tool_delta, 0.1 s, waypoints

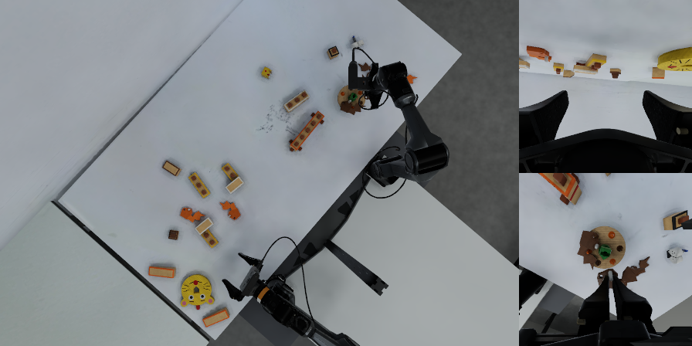R 366 1223 330, 2 100 5, 0 -5 100, 6. L -91 1249 -276, -74 46 49, -52 7 -85, 100. Camera 1340, 0 100 4, 100 0 0

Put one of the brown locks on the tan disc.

R503494506502501498494 L500500500500500500500
